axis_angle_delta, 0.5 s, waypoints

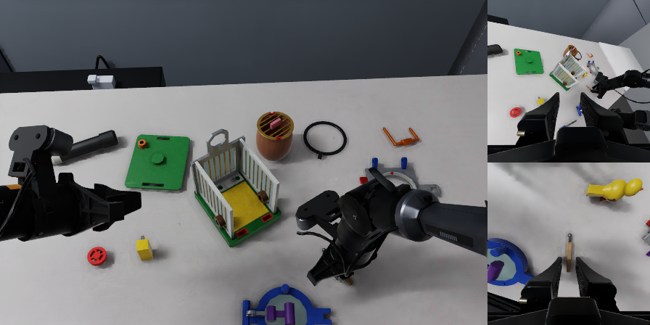R 263 -172 23, 2 0 -100, 50 -87 1, 25. L 290 160 237, 48 -60 -64, -39 -80 46, 37. Camera -8 16 719, 59 -4 -81, -6 -100 0

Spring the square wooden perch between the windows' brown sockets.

right position: -0.2 -0.2 -0.7; rotation: -0.39 0.88 -0.28 0.6; gripper: 2.6
left position: 0.0 0.0 0.0; gripper: 3.8
